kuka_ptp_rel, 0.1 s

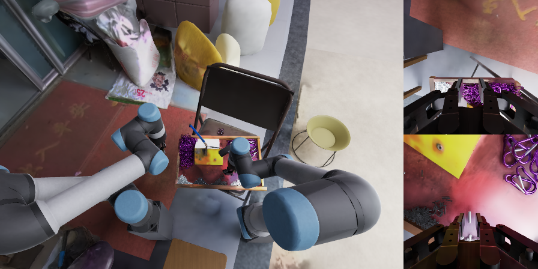R joints -166 -98 154 -146 -90 -19, 223 -118 32, 0 -1 -100, 54 -84 1, 19. L joints -223 -119 140 -111 -90 -134, 281 229 172, 0 0 -100, 100 2 0, 26. Camera -176 13 1062, 52 3 -86, 2 -100 -2

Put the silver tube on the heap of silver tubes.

R: PTP_REL {A1 0.02, A2 0.26, A3 0.09, A4 -0.35, A5 0.00, A6 0.02}
R: GRIP(19.2)
